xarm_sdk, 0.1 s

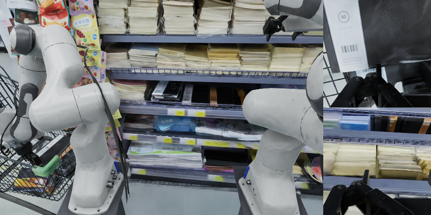R 352 -367 420, 51 -2 -86, 0 100 -2, 88. L 179 728 -158, 0 -15 -99, -47 -87 14, 60. Camera -527 -11 732, 81 10 -58, 9 -100 -5
right.set_servo_cartesian([352.2, -366.6, 420.0, -178.8, 30.9, -179.4])
right.set_gripper_position(849)
left.set_servo_cartesian([179.3, 727.7, -157.9, 172.1, -4.1, -27.8])
left.set_gripper_position(586)

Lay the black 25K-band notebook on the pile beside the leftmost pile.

right.set_gripper_position(850)
left.set_servo_cartesian([191.7, 727.1, -152.9, 173.0, -5.3, -30.1])
left.set_gripper_position(585)
